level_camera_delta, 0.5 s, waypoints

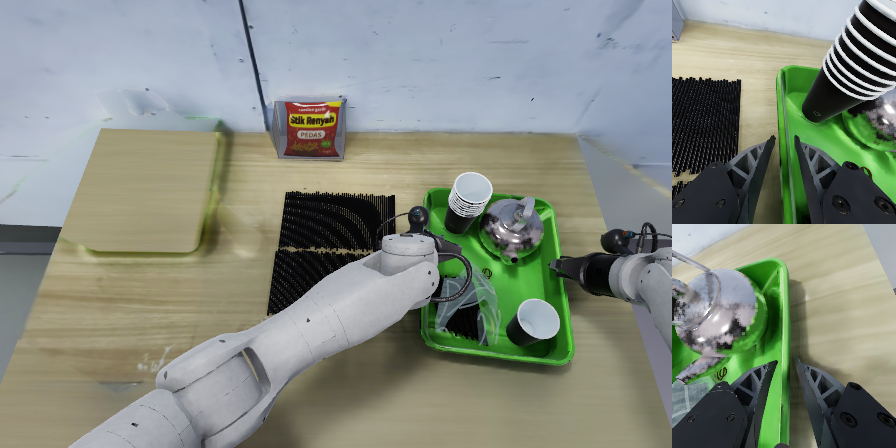R 439 794 358, -20 85 49, 95 30 -12, 28. L 180 791 420, 29 75 60, 96 -22 -19, 29. Camera 832, 0 87 50, 100 0 0

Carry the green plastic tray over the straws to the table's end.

R548418485501501499540 L454421488500499499540
